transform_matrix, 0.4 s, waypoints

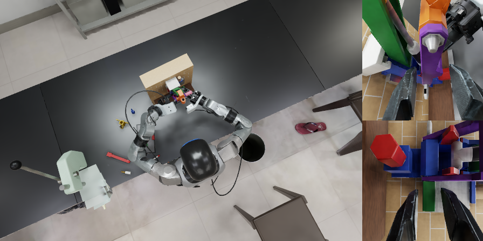R 374 -92 156, 82 58 -2, 1 1 100, 25. L 338 -24 201, 36 -84 -40, -82 -8 -57, 35. Camera 17 69 1189, 20 -8 -98, -41 -91 -1
right matrix: -0.576 0.014 0.818 0.374 0.818 0.013 0.576 -0.092 -0.003 1.000 -0.019 0.156; gripper: 0.025
left matrix: -0.450 -0.816 0.363 0.338 -0.538 -0.077 -0.840 -0.024 0.713 -0.573 -0.404 0.201; gripper: 0.035

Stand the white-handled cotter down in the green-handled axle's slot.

right matrix: -0.564 0.012 0.826 0.368 0.826 0.007 0.564 -0.096 0.001 1.000 -0.015 0.157; gripper: 0.026
left matrix: -0.447 -0.819 0.360 0.335 -0.539 -0.075 -0.839 -0.019 0.715 -0.568 -0.408 0.205; gripper: 0.036
